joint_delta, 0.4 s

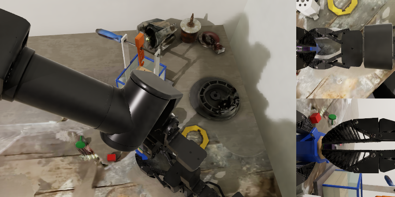R joints -1 -22 43 -97 -11 -2 14, 386 108 35, 53 83 -17, 84 -54 0, 53. L joints 62 155 53 -123 43 44 -41, 365 76 107, 0 -1 -100, -84 54 0, 7. Camera 150 59 777, 50 8 -86, 15 -99 0

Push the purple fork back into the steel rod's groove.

R500500500501500500500459 L489482478507481473489493
